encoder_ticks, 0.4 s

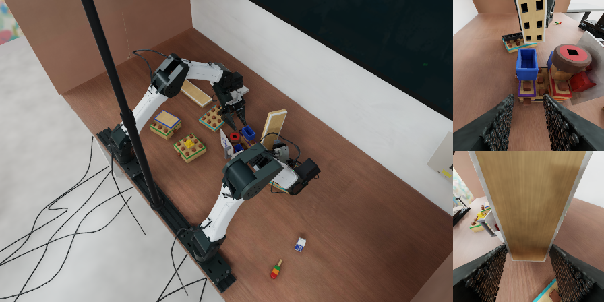R joints -7 116 59 -9 -72 -55, 389 -132 95, 24 93 -29, 95 -29 -15, 63. L joints -5 144 111 -65 59 98, 436 66 66, -14 -85 -50, -99 16 0, 45. Camera -168 -549 1070, 38 44 -81, 76 -65 0
1973,3364,2723,1946,1227,1425,63,1989,3683,3309,1310,2721,3159,45

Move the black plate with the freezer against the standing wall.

1996,3446,2792,1896,1197,1244,22,1989,3683,3309,1310,2721,3159,45
